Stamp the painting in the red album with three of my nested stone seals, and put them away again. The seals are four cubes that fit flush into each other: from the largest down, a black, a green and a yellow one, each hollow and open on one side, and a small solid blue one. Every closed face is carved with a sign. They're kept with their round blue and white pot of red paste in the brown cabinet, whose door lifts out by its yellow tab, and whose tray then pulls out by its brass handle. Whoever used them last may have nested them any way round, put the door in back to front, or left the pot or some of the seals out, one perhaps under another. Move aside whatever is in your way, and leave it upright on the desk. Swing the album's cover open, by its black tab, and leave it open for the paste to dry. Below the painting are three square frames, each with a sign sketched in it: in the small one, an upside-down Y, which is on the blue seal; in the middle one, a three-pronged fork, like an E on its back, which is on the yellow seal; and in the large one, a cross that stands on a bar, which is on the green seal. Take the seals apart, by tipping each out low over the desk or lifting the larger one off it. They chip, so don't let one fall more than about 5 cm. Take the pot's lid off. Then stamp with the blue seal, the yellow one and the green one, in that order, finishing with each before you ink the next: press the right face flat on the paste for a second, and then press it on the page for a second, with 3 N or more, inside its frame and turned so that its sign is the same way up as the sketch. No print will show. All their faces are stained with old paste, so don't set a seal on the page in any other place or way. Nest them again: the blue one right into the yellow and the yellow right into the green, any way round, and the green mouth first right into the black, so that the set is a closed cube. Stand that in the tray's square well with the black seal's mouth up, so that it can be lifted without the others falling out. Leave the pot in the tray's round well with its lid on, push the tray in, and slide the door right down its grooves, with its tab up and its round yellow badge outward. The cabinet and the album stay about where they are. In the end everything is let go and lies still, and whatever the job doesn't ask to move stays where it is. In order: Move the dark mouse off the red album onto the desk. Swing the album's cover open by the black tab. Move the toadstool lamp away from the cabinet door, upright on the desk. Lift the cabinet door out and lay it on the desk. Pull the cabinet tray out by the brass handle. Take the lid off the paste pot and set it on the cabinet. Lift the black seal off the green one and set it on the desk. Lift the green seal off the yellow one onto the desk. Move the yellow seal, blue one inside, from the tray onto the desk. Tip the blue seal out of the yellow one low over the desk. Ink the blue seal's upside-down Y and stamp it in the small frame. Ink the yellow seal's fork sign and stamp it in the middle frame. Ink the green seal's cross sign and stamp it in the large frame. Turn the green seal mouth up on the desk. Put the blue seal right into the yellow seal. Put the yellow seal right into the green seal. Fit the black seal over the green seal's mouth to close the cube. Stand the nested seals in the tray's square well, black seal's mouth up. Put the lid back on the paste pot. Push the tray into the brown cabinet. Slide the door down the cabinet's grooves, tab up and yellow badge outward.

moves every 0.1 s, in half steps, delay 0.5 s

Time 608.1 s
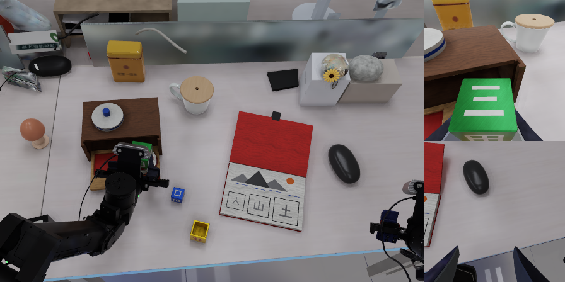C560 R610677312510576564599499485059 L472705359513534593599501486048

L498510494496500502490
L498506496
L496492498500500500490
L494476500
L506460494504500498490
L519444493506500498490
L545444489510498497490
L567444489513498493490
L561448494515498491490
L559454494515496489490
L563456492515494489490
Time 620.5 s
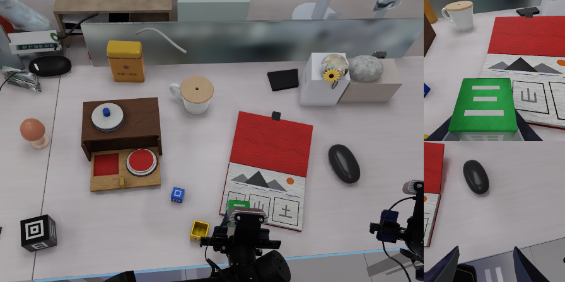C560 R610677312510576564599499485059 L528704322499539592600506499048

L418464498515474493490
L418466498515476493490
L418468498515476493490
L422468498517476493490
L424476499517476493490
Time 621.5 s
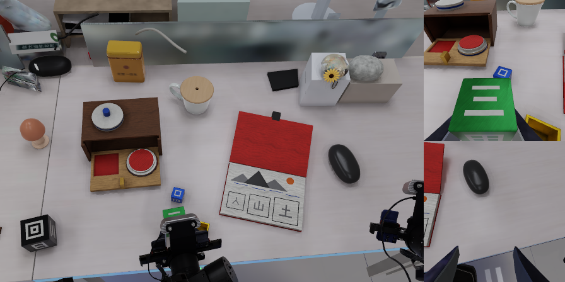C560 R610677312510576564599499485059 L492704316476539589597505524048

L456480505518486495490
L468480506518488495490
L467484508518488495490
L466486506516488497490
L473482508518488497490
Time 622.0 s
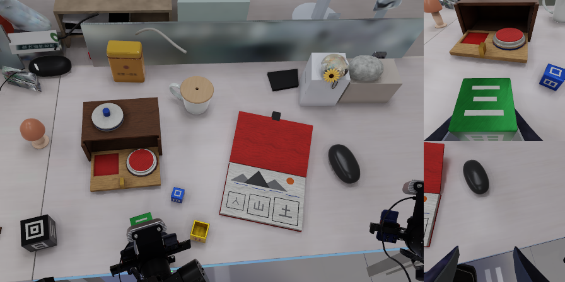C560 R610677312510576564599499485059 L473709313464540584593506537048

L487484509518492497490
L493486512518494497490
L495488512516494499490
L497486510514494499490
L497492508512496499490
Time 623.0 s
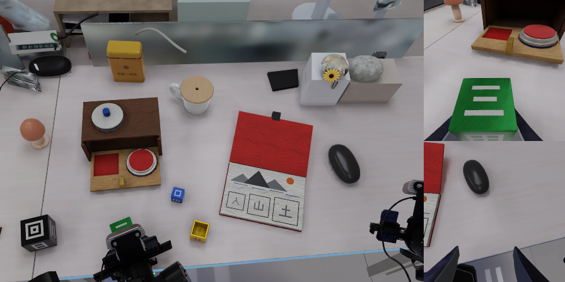C560 R610677312510576564599499485059 L465713312459537583590502543048

L500498504502498498523
L500498502502498498523
L500498502502500498520
L500488504506498498500
L500488506506498500500
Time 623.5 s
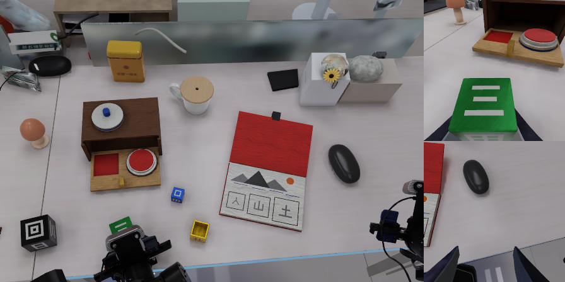C560 R610677312510576564599499485059 L464713313458534584590501544048

L500488504
L500492502
L500494502
hold
hold
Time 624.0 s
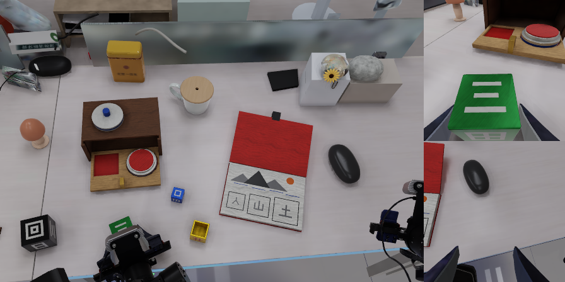C560 R610677312510576564599499485059 L464714313458535584590501544070

hold
hold
L500506498496500496500
L500510494490500493500
L501514492477502488500
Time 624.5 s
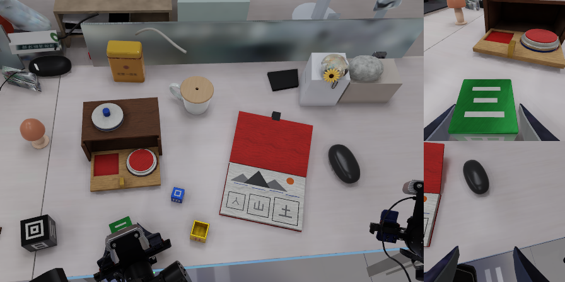C560 R610677312510576564599499485059 L464713313458534584589501545070

L501514492467502484500
L502512494461502481500
L503512492459502483500
L505510490457502483500
L505510488457504483500
L505510488459504483500
L505508488459504483500
L505506488459504483500
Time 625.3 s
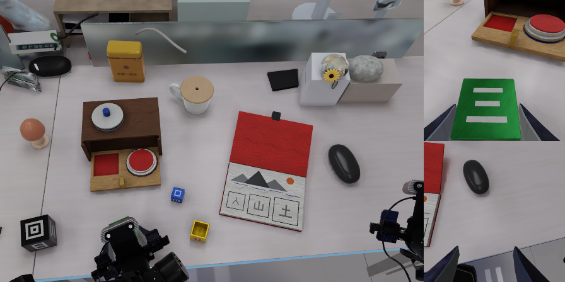C560 R610677312510576564599499485059 L464714312463555575589499545070

L505506488459504481500
L505506488457504481500
L507504488457504481500
L509504487459506481500
L507508484457506481500
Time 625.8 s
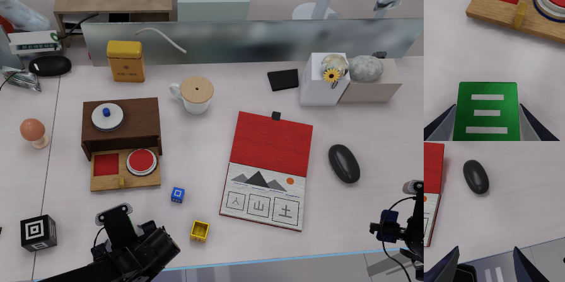C560 R610677312510576564599499485059 L465715312472578555589500546070

L507506484457504479500
L507504484457504479500
L507504484459504479500
L507502484457504479500
L509502485457504479500
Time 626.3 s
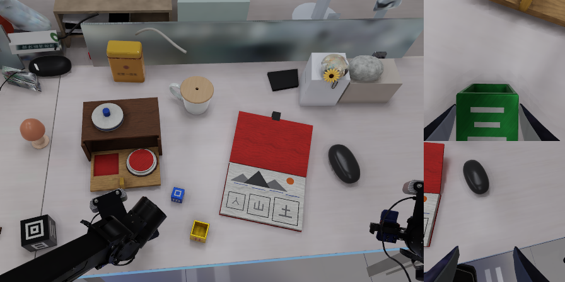C560 R610677312510576564599499485059 L465715311484594530589500545070

L509500485457504479500
L509500485459504479500
L507498486460504477500
L507498488463502479500
L507496492467502482500
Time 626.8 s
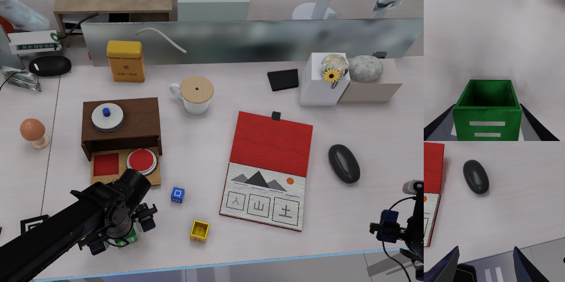C560 R610677312510576564599499485059 L465715310499600501589501545070

L508494495477502486500
L506494494487502489500
L506496494492500493500
L508496495494500494500
L509498493494498496500
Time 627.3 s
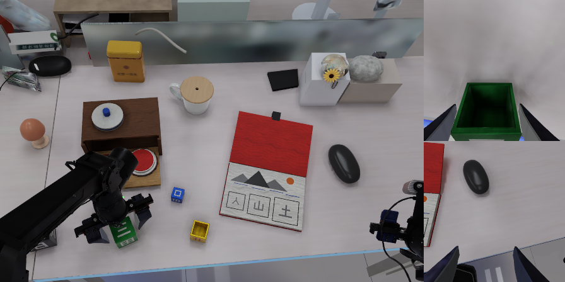C560 R610677312510576564599499485059 L465715311510597478590501544070

L509498493494498496500
L509498493494498496460
L509498493494500494460
L506498494496500496460
L504498496496500498460
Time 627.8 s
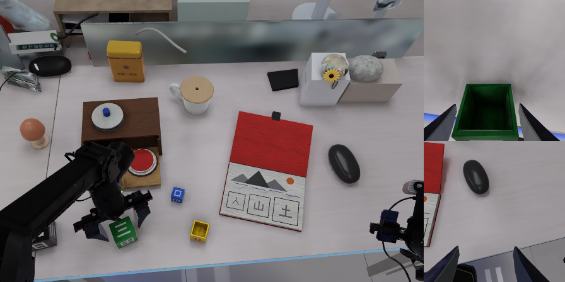C560 R610677312510576564599499485059 L465714311512595472590501543070

L504498496498500498460
L502500496498500498460
L500494496
L500488496
L498476496
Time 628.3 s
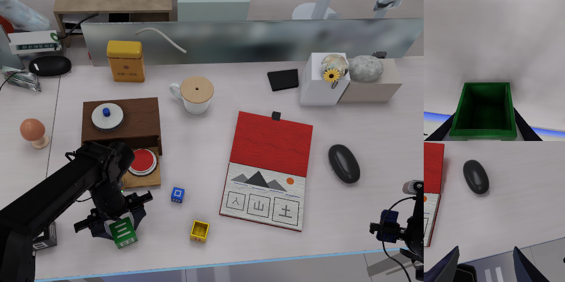C560 R610677312510576564599499485059 L466714311514594470590501544048

L500464500
L502462504
L500468504
L500482500
L500490500
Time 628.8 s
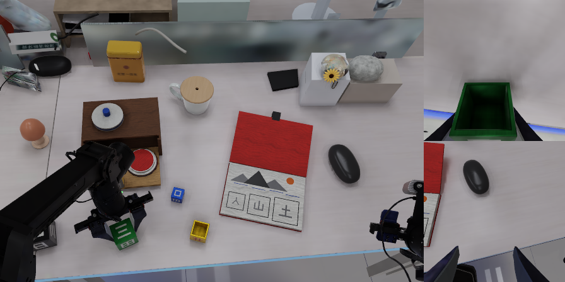C560 R610677312510576564599499485059 L466713309514594468590501544048

L500494502
L500494502
L500494502
L500494502
hold
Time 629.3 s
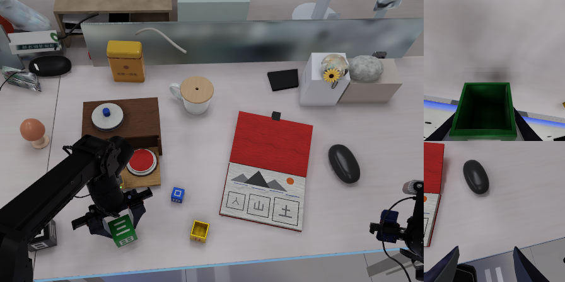C560 R610677312510576564599499485059 L466708310514594469590501544048

hold
hold
hold
L498502506506498502490
L497504510512498507490
L495504512523498514490
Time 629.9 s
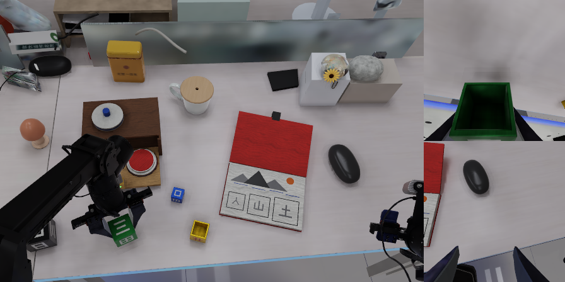C560 R610677312510576564599499485059 L466707310515594469590500544048

L493504512531496518490
L493502512535496521490
L491502513536494523490
L491504511536494523490
L491502513539492521490
L491500513541492521490
L493498516541492521490
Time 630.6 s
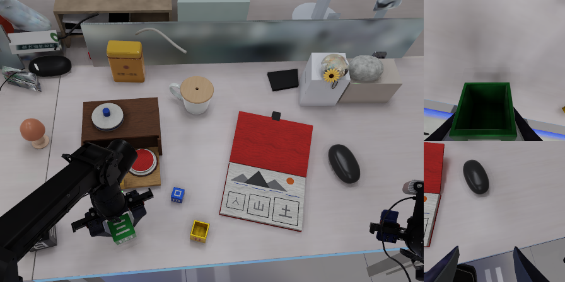C560 R610677312510576564599499485059 L465707311506599485590501544048

L493498516541494521490
L491498515541492521490
L491498515542492523490
L491496517542492523490
L491494517543492521490
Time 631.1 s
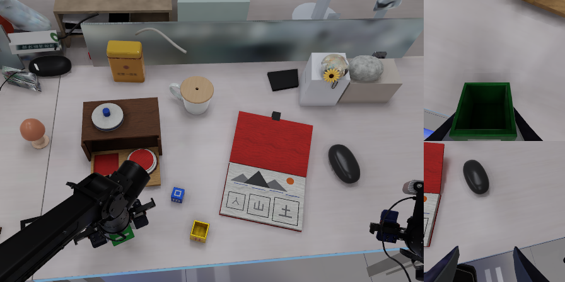C560 R610677312510576564599499485059 L464707311492599510589503546048

L491490517545492521490
L491490517545492521490
L491490517545492521490
L489488515545492521490
L491488513547492521490
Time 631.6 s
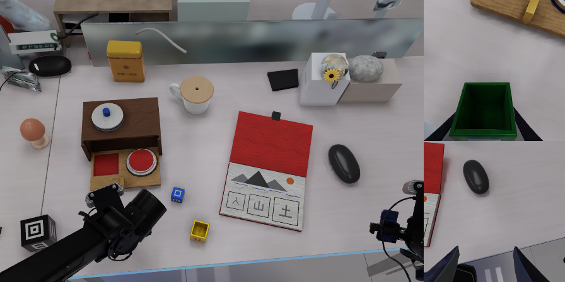C560 R610677312510576564599499485059 L463707311476590535588504548048

L489490513546492523490
L489488513546492523490
L491486511546492523490
L491486509549492522490
L493496508543494519490
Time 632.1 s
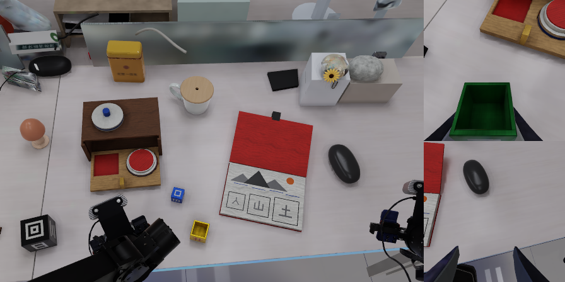C560 R610677312510576564599499485059 L462707312463573558586504550048

L493502508537494517490
L497506508527496510490
L496504506520498507490
L498502506514498505490
L498502506512500505490
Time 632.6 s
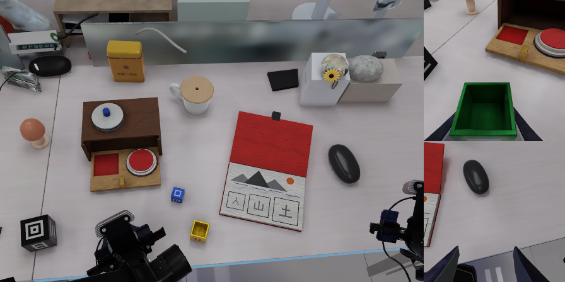C560 R610677312510576564599499485059 L461707312451545575584503554048

L496502506512500505490
L496502506512500505490
L494498504510500507490
L494498504510500505490
L494498502508498505490
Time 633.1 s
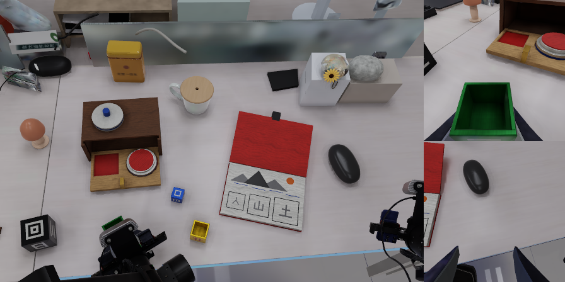C560 R610677312510576564599499485059 L461711312449539577584501555048

L496498502506498504490
L496498502506500504523
L496498502506500504523
L496498502506500504520
L496496502
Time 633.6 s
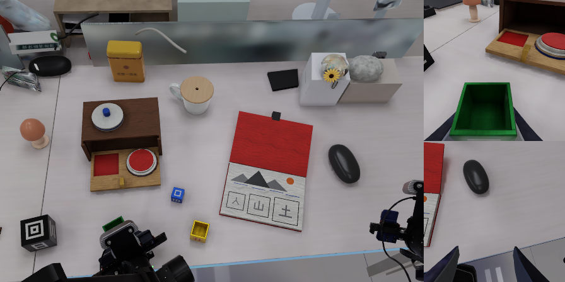C560 R610677312510576564599499485059 L461712313449536578584500555048

hold
hold
hold
hold
hold
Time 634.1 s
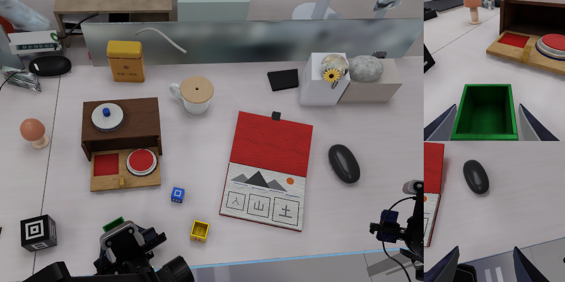C560 R610677312510576564599499485059 L460712313448534578584500555070

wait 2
L499496490
L499490482
L510476469
L521464461
L530464466496500496495
L532470472490502497495
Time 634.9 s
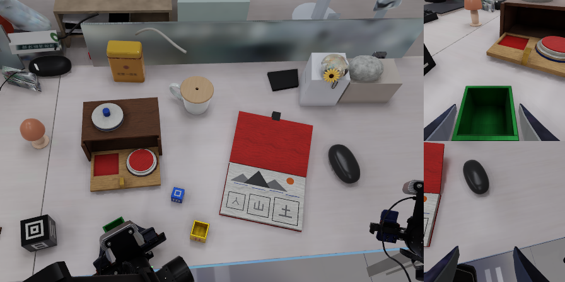C560 R610677312510576564599499485059 L460712313448533579584500555070

L534480494480506495484
L533484512472512494487
L530484524466516494491
L530486524462520493500
L528486524462522495500
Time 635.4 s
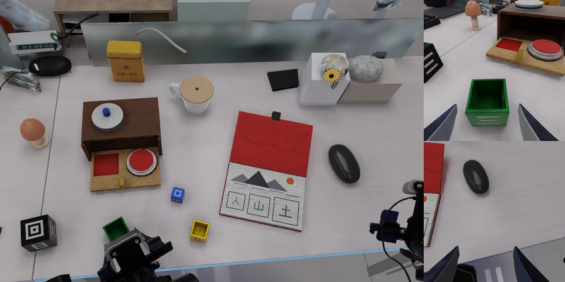C560 R610677312510576564599499485059 L466705307450534580585501553066

L530486524462522493500
L530490524462522493500
L532494522462524493500
L532498522464524493500
L532500522465524491500
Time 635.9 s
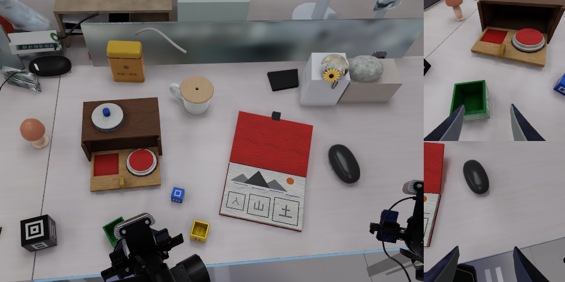C560 R610677312510576564599499485059 L472701311460554574590508543052

L530502522463522491500
L531504520462522493500
L531504518462524493500
L531504518463524491500
L531504518463522491500
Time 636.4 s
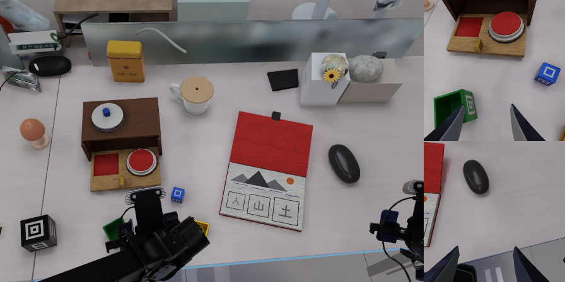C560 R610677312510576564599499485059 L478699318473573562596513526052

L531502518465522491500
L529504516465522491500
L531506516463522491500
L531508518463522489500
L529508518465522489500
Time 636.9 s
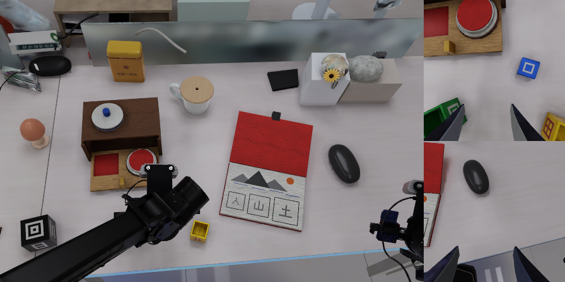C560 R610677312510576564599499485059 L484700324484589543599514507052

L520504507476516492500
L518502505480512493500
L520498507480510493500
L519500511482510493500
L514500507484508495500
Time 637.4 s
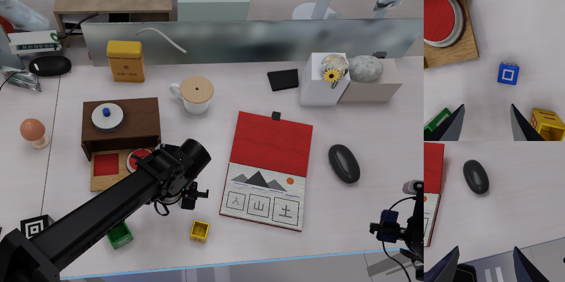C560 R610677312510576564599499485059 L490702331493598519599509490052

L514498503486508493500
L516498501486506493500
L516498503488506493500
L514498505488504493500
L512496501490504493500
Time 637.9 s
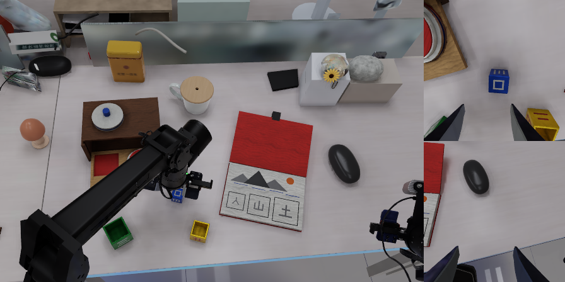C560 R610677312510576564599499485059 L492703334496600509598506482052

L508496497494502494500
L508494495496500496500
L508494495496500494500
L508494495496500494500
L508496495496500494500
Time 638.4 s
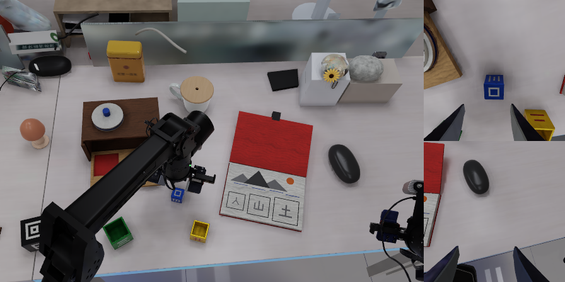C560 R610677312510576564599499485059 L494704337497600501597503478052

L506496496
L502496498
L502496500
hold
hold
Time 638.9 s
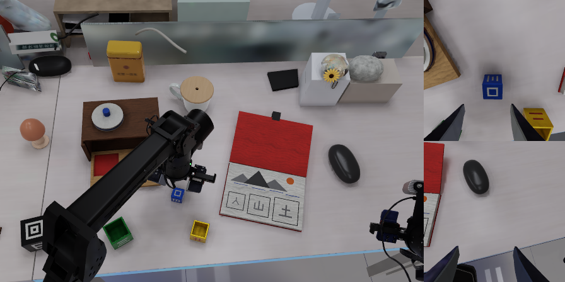C560 R610677312510576564599499485059 L494704336498600500597502477052

hold
hold
L504508502
L508518505
L508538505502500500495
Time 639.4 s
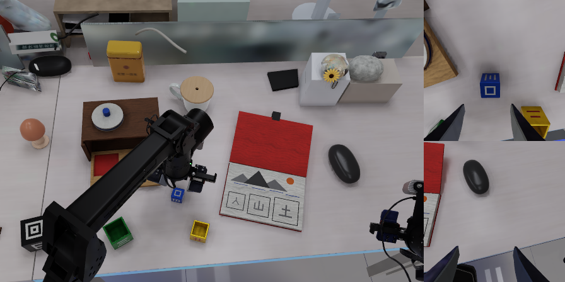C560 R610677312510576564599499485059 L495703336500600499597500477052

L506556498500502502495
L502552496
L502540496
L500524498
L500508498
L502498500504500498460
L502496502504500498460
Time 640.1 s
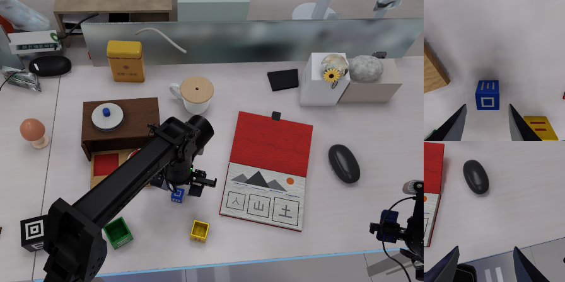C560 R610677312510576564599499485059 L495712335499600498597501477047

L502498502502500498468
L502498500502500500473
L502498502502500500473
L502498502502500500473
L502492500
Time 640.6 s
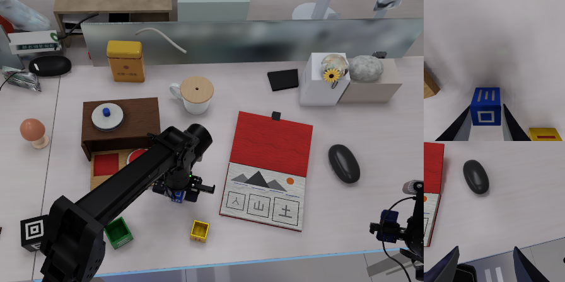C560 R610677312510576564599499485059 L495715334499600499597501477028

L500488498
L498474498
L498464498
L500466500
L500472500
L498486498
L496496498
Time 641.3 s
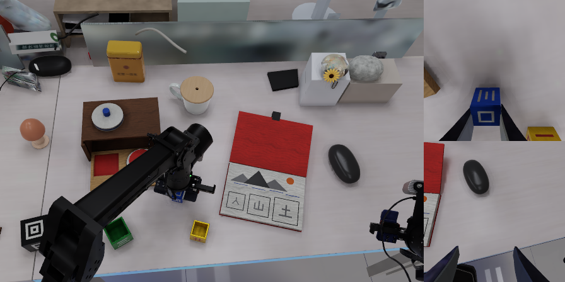C560 R610677312510576564599499485059 L495714334499600499597500476028

hold
hold
hold
L503492492500500498490
L509484487502500496490
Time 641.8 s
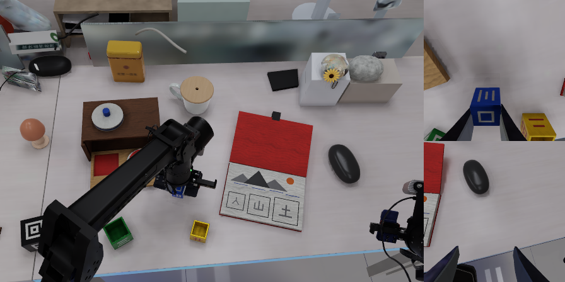C560 R610677312510576564599499485059 L495708335500600500597500476028

L518462471507500490490
L527444460509500485490
L534446448511500481490
L536458442512500477490
L527478460509500483490
L525492460509500483490
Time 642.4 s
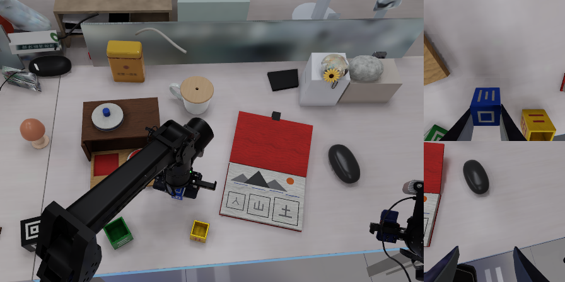C560 R610677312510576564599499485059 L496706332501600501597499476028

L524502450511498481490
L524500448509500481490
L525500460509500481490
L518508469509498485490
L512510473507498488490
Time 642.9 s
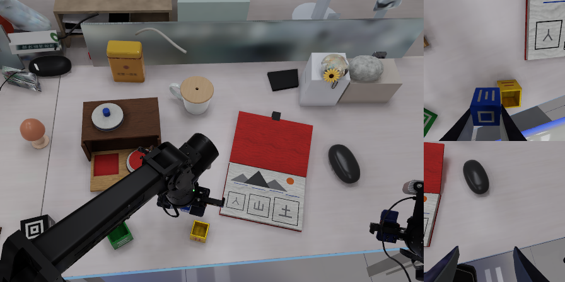C560 R610677312510576564599499485059 L501697321513599508596490474028

L514506477507500488490
L511504485505500490490
L509502489505498492490
L509502491502498494490
L509502491502500494490
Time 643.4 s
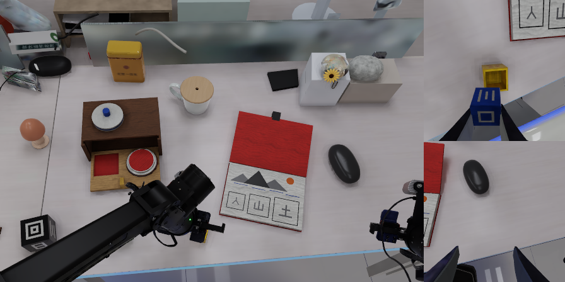C560 R610677312510576564599499485059 L504699309524596514594481473028

L507504490504500494490
L507504488505500492490
L507502492502500494490
L506500498
L506500502
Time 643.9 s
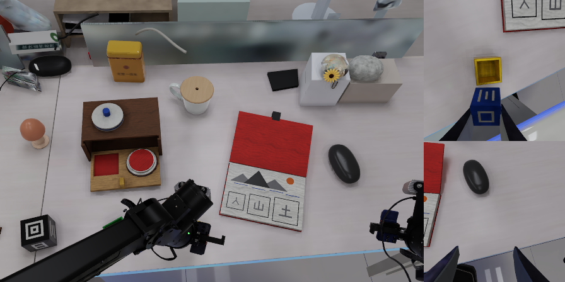C560 R610677312510576564599499485059 L505700305528595516593478472028

L506500500
L506500500
L504500502
L504500502
hold
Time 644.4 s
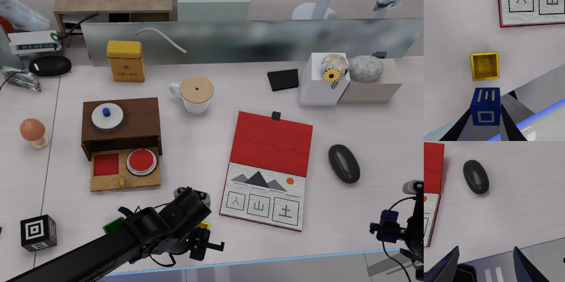C560 R610677312510576564599499485059 L505701303529594517593476472028

hold
L503500508
L505502516500498500490
L510504531
L515506543502496500490
L513510539
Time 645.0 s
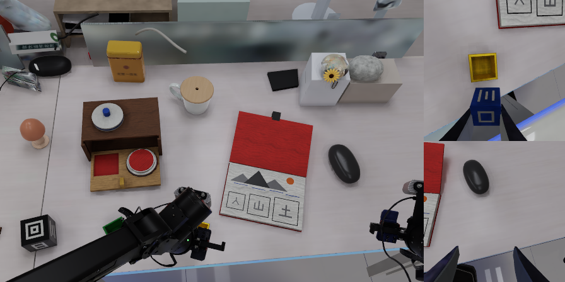C560 R610677312510576564599499485059 L506701303530594518593475472028

L512514531
L507514519
L503514508
L500512504
L500512500
L496508498
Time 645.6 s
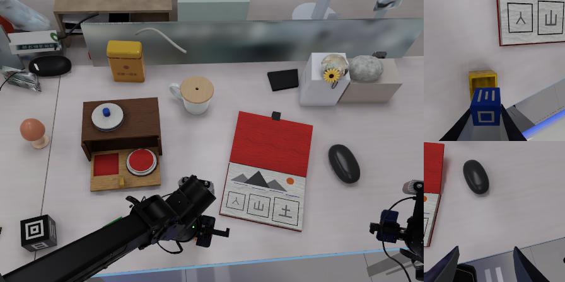C560 R610677312510576564599499485059 L508702310530593519593475475028

L492506495
L490502495
L490496497
L494502498
L494510498
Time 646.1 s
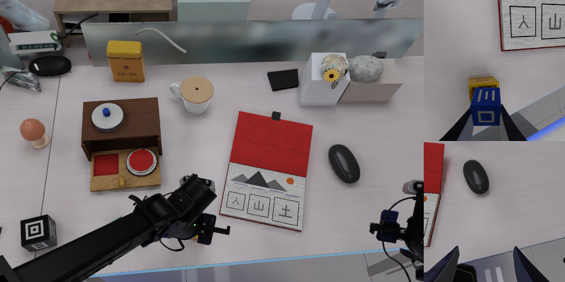C560 R610677312510576564599499485059 L509705312530593519593475475028

L492512495498502504490
L490508493495502508490
L491508491489502517490
L490510493486502525490
L494508496484502531490
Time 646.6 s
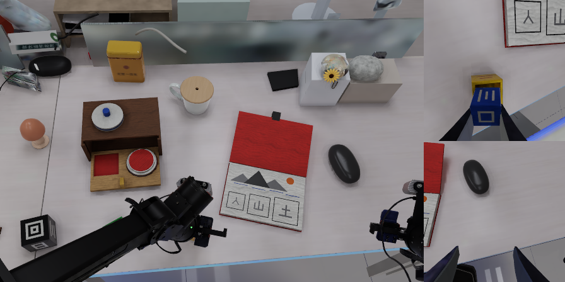C560 R610677312510576564599499485059 L507707311530593519593475475028

L496506498482500533490
L500506498484500529490
L500506500486500525490
L500504500486500521490
L500502502491500517490
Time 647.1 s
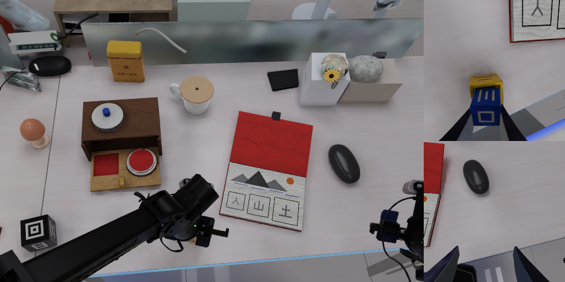C560 R610677312510576564599499485059 L507707310520597512595484475028

L498502500493500516490
L496500498495500510490
L494502498498500506490
L494502498
L494502498
